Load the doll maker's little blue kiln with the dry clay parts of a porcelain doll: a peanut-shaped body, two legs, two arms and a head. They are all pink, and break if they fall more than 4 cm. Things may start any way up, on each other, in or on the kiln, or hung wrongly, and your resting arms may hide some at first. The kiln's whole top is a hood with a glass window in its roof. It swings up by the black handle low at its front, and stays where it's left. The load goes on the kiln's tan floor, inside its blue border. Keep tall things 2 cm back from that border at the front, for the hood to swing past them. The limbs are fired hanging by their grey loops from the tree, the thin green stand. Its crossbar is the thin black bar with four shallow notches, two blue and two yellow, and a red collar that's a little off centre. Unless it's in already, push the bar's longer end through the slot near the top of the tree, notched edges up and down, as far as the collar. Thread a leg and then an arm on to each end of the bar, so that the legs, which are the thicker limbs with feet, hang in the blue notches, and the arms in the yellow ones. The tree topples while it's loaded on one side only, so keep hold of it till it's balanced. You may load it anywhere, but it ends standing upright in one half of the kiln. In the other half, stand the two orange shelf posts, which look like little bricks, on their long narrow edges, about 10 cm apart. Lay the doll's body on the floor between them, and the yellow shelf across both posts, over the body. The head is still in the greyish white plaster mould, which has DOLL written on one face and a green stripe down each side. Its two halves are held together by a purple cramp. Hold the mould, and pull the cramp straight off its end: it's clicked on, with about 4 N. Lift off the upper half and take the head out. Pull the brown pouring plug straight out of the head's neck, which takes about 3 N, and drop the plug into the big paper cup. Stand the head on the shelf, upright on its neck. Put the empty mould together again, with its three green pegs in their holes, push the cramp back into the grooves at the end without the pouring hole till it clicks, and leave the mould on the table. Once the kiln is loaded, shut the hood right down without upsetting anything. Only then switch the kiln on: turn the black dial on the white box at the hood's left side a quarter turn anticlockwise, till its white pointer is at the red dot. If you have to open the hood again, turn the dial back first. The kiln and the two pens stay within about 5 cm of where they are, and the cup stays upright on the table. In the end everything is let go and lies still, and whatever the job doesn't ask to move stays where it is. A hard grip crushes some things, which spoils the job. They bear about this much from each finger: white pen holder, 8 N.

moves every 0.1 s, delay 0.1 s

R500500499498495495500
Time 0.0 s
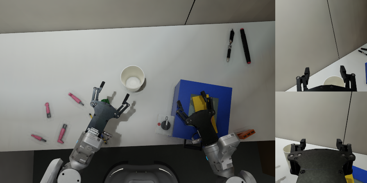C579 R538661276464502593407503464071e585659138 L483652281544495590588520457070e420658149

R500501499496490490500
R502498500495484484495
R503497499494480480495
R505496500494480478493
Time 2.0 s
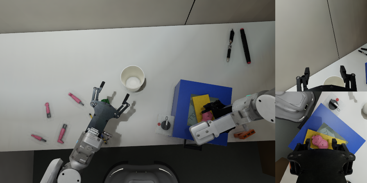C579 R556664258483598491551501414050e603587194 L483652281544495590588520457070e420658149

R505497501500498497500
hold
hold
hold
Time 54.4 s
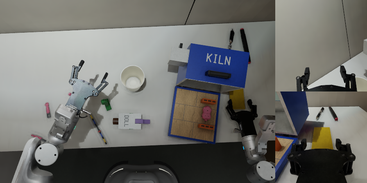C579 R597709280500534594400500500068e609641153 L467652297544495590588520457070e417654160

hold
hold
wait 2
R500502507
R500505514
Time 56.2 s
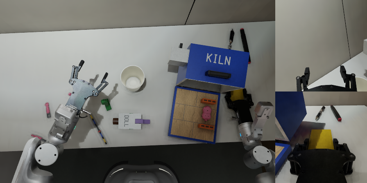C579 R597712291498535594400500498056e601644162 L467652297544495590588520457070e417654160

R509483485501501500490
R517494470500502500490
R517503470
R512501478
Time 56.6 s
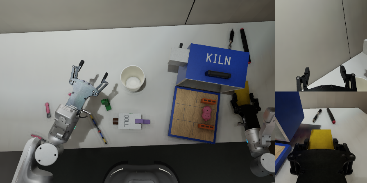C579 R601708283500535594400500500056e607642155 L467652297544495590588520457070e417654160

R506500489
R503500496
R501498500
R501498501
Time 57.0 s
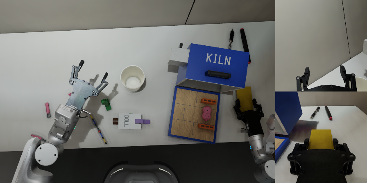C579 R603708280499535594400500500056e610640152 L467652297544495590588520457070e417654160

R501498501
R501498501
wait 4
R501503500
R501506500
R499510500501500499490
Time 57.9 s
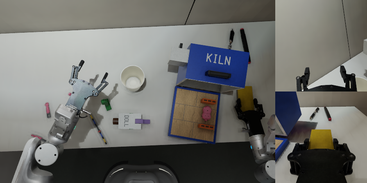C579 R604708281500535594400500500056e609641152 L467652297544495590588520457070e417654160

R497512500
R497513499
R498510500
R498506500500499500514
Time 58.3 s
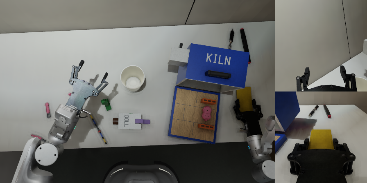C579 R604712281501533594400500501056e607643154 L467652297544495590588520457070e417654160

R498503500500499500513
R498502500500500500509
R498502500
R498502499
